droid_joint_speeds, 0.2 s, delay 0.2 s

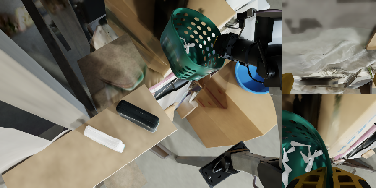R joints -23 84 99 -65 -16 26, 354 -409 208, 69 1 -73, -49 -73 -48, 5. L joints 41 40 65 -65 33 25, 192 362 191, 84 2 -54, 3 -100 0, 94. Camera 204 -45 859, 21 -13 -97, -53 -85 0

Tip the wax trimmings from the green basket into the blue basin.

[-0.32, -0.10, -0.14, -0.02, 0.05, 0.23, 1.00, 0.00, 0.00, 0.00, 0.00, 0.00, 0.00, 0.00]
